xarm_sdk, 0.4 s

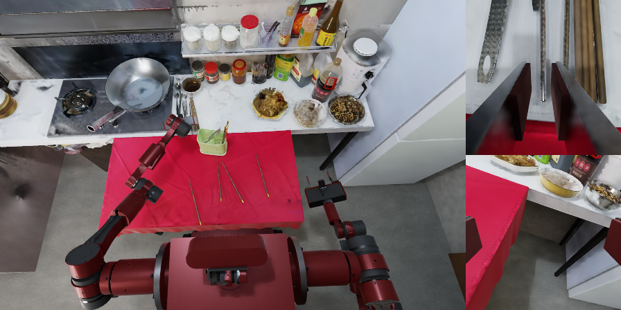R 386 -423 131, 92 0 -40, 13 -95 28, 92. L 758 239 41, 44 -4 -90, 14 -98 11, 15. Camera 18 -21 1273, 40 0 -92, -4 -100 -2
right.set_servo_cartesian([386.5, -422.9, 131.2, 144.6, -61.0, 39.4])
right.set_gripper_position(847)
left.set_servo_cartesian([757.8, 239.1, 41.0, 173.1, -25.4, 10.9])
left.set_gripper_position(138)

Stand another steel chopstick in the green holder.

right.set_servo_cartesian([386.4, -422.7, 131.2, 144.4, -61.0, 39.5])
right.set_gripper_position(846)
left.set_servo_cartesian([756.4, 237.4, 31.8, 172.7, -25.4, 11.2])
